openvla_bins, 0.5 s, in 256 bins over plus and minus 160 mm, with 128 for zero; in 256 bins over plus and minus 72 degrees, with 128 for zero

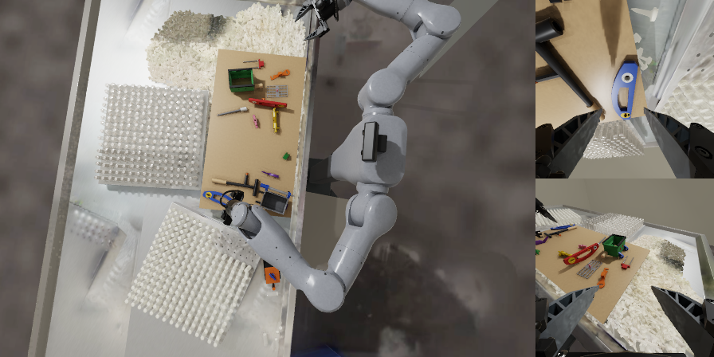R 136 -602 991, -77 35 53, -41 -91 1, 82. L -177 100 1025, -45 -14 88, -40 91 -6, 63. Camera 1167, 0 -7 -100

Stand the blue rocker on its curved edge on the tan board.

128 128 128 128 128 128 253 114 123 157 128 128 129 194
